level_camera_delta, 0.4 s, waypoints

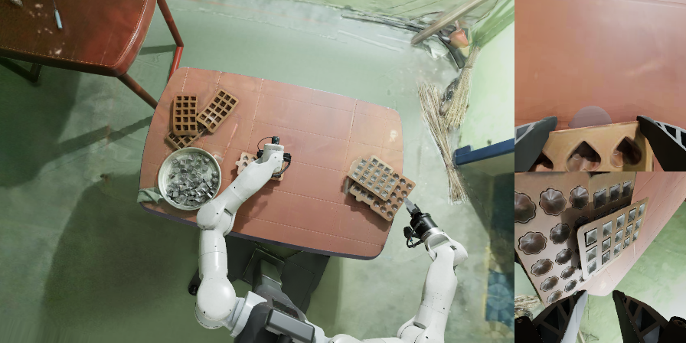R 618 1180 55, -20 61 77, -57 -71 41, 29. L 78 1295 270, 11 96 24, 99 -8 -14, 82. Camera 1318, 0 99 15, 100 0 0

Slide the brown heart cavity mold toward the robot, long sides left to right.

R500500501500500500499 L490500480500519501500
